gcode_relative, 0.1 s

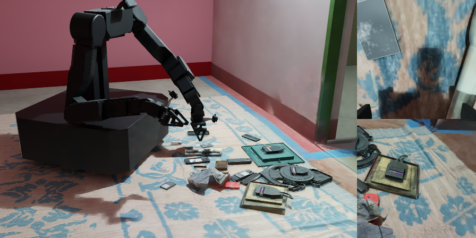R 443 -226 307, 94 1 -35, 12 -95 28, 99. L 384 188 79, 6 4 -100, 48 -88 -1, 71. Camera 952 -1662 883, -33 88 -34, 94 35 0

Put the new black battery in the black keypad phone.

T2 G91 G1 X-3.3 Y14.5 Z-0.1 A0.0 B0.0 C0.0 S71.7
